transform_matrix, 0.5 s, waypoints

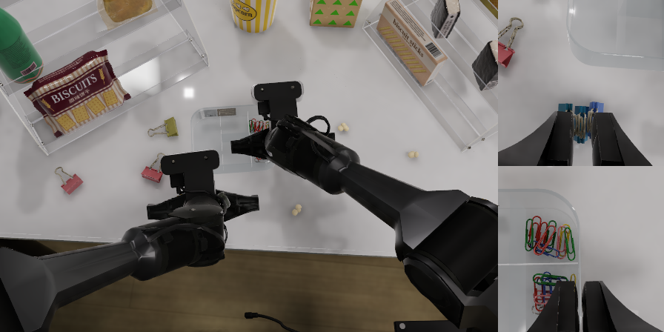R 363 -32 43, 42 4 -91, 12 -99 1, 2. L 254 84 59, 49 6 -87, 13 -99 0, 11. Camera 7 6 850, 36 1 -93, 4 -100 0
right matrix: 0.901 0.115 0.419 0.363 0.106 -0.993 0.044 -0.032 0.421 0.005 -0.907 0.043; gripper: 0.002
left matrix: 0.860 0.127 0.494 0.254 0.110 -0.992 0.063 0.084 0.498 0.001 -0.867 0.059; gripper: 0.011

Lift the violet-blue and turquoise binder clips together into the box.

right matrix: 0.900 0.116 0.419 0.363 0.107 -0.993 0.044 -0.032 0.421 0.005 -0.907 0.043; gripper: 0.000
left matrix: 0.832 -0.261 0.490 0.268 -0.233 -0.965 -0.119 0.086 0.504 -0.015 -0.864 0.107; gripper: 0.007
